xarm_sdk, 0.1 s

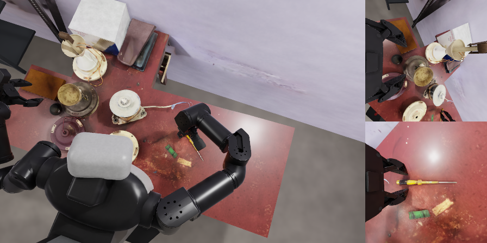R 346 -171 13, 0 1 -100, -79 62 0, 49. L 269 546 229, 48 -28 -83, -50 -87 1, 92. Camera 135 -220 1307, 20 7 -98, 33 -95 0
right.set_servo_cartesian([345.8, -171.1, 12.8, 179.9, 0.3, -128.2])
right.set_gripper_position(452)
left.set_servo_cartesian([268.7, 546.3, 228.7, 179.6, -34.1, -29.7])
left.set_gripper_position(850)

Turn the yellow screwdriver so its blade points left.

right.set_servo_cartesian([345.9, -171.1, 12.9, 179.8, 0.4, -128.3])
right.set_gripper_position(75)
